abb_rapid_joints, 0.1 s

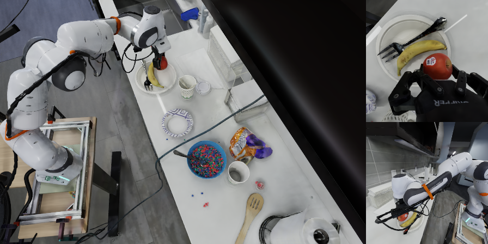R joints 46 33 0 -91 -1 126 66, 486 504 54, 1 1 -100, 34 94 1, 77. Camera 553 -354 1067, 2 44 -90, 100 -7 -1
MoveAbsJ [46.1,33.5,0.0,-90.8,-1.3,125.9,65.7], vmax, fine, tool0;
g_MoveTo 77.3;

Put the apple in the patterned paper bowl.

MoveAbsJ [46.1,29.8,0.1,-88.8,-1.3,119.5,65.5], vmax, fine, tool0;
g_MoveTo 36.7;
